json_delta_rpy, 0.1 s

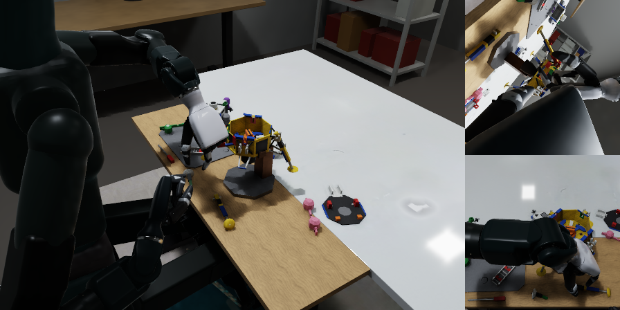R 241 -130 163, 82 55 -15, -22 56 80, 22, tips -30 60 214, -22 99 207, -28 67 143, -46 80 131, -69 90 130. L 296 -67 146, -31 -10 -94, 57 -82 -10, 34, tips 6 66 219, 1 120 214, 16 74 153, 34 84 140, 58 94 142. Camera -34 -789 747, 42 69 -58, 85 -52 -1

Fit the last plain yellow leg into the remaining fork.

{"right": {"position": {"x": -0.3, "y": -6.9, "z": -1.0}, "rotation": {"roll": -0.7, "pitch": -0.1, "yaw": 0.0}, "grip": 0.31}, "left": {"position": {"x": -7.0, "y": -2.0, "z": -6.7}, "rotation": {"roll": 0.0, "pitch": 0.8, "yaw": 0.0}, "grip": 0.44}}
